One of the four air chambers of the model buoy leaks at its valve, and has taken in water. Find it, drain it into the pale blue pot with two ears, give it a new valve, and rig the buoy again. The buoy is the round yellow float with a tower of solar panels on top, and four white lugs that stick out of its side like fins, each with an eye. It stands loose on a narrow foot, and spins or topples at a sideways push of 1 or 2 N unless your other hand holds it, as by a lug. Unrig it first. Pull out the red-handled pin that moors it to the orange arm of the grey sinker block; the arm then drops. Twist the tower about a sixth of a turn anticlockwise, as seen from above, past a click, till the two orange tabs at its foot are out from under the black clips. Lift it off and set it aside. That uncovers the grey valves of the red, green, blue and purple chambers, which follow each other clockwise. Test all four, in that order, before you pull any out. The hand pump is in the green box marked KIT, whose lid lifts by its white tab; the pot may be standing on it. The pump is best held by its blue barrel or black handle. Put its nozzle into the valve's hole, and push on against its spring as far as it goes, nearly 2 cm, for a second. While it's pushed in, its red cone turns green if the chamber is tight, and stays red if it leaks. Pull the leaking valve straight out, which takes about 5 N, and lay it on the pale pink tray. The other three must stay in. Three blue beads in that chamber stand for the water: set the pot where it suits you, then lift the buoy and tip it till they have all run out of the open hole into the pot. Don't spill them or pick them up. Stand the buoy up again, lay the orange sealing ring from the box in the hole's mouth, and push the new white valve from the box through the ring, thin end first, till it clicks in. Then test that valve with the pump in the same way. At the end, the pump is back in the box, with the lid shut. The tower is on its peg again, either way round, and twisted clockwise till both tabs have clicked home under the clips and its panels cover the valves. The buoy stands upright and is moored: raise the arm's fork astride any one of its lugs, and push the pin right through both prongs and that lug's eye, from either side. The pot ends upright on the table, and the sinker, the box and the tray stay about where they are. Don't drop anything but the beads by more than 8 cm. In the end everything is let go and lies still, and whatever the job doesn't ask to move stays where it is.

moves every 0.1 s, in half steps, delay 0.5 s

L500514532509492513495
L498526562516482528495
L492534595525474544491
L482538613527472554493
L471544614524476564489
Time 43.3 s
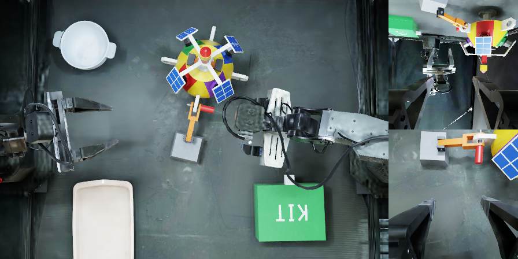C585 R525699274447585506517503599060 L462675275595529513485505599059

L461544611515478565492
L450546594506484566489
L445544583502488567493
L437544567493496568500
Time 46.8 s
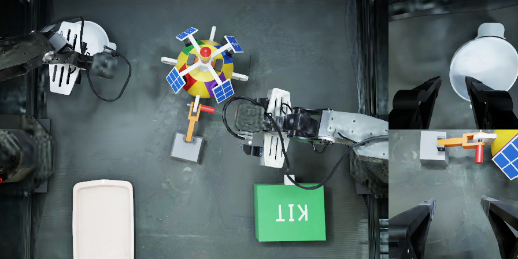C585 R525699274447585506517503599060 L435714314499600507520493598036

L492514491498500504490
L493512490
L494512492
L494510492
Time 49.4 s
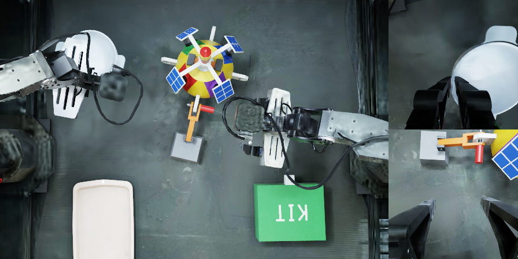C585 R525699274447585506517503599060 L446695297502600508519492598003

L616486397497502499498
L613500392498502501498
L609508390498502501498
L601520386501502502498
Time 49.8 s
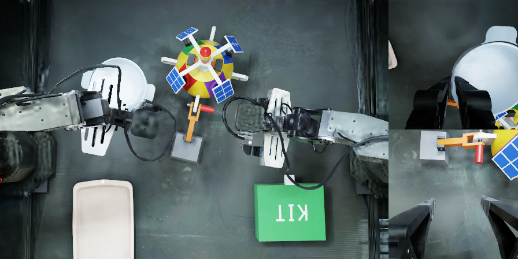C585 R525699274447585506517503599060 L467686277505600507519492598003

L594528386501500502498
L585538382501502502498
L578546380501502502498
L565554381501500502498
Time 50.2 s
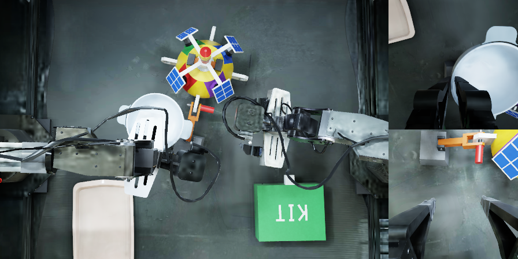C585 R525699274447585506517503599060 L483687260503600506519494598003

L555554381503500501498
L539556408
L531554431
L521542467
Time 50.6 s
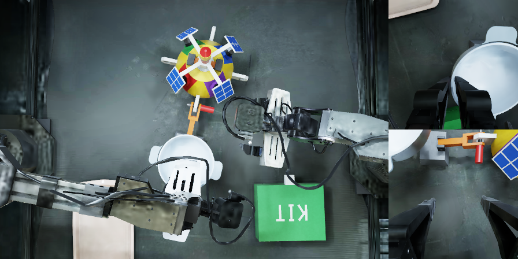C585 R525699274447585506517503599060 L498696239499600506520494598003

L518532490
L516514502
L509508506
L509504506
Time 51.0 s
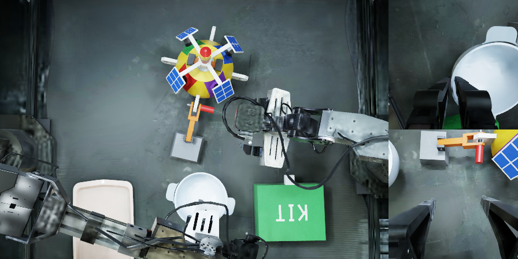C585 R525699274447585506517503599060 L505711218495599509521493598003

L510504508
L509500506
L507500507
L507500507
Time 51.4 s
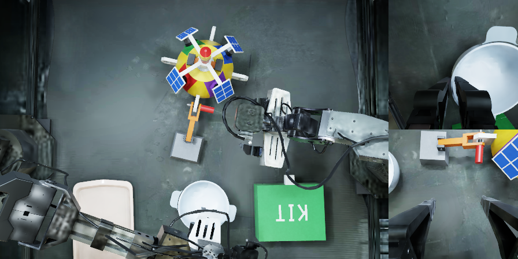C585 R525699274447585506517503599060 L506718216496600508521493598003

L508500509
L511496512
L510496510
L508496512501498497531
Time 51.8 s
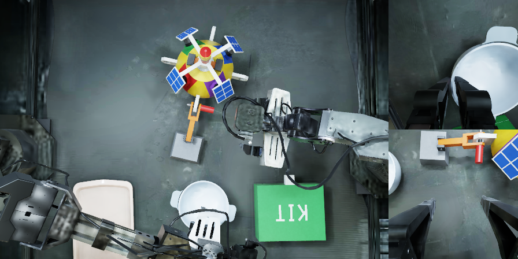C585 R525699274447585506517503599060 L506719216497600508521493598003

L510496510501500497531
L508492512501500497522
L508486512
L508486509
